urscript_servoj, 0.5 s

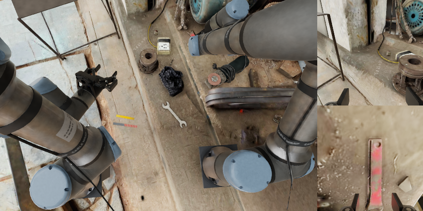R joints -82 -128 -112 -12 97 159, 645 -295 92, 29 17 -94, -49 87 0, 50. L joints -53 -112 -144 -146 -34 217, 450 174 158, 83 -42 -37, -45 -89 0, 81. Camera 78 -3 909, 24 -5 -97, -7 -100 4
servoj([-1.4377, -2.2349, -1.9499, -0.2024, 1.6981, 2.7775]) # right
rq_move(110) # right
servoj([-0.9203, -1.9603, -2.5209, -2.5466, -0.5893, 3.7943]) # left
rq_move(19) # left

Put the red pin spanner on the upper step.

servoj([-1.4315, -2.3110, -1.9215, -0.1540, 1.6960, 2.7834]) # right
rq_move(111) # right
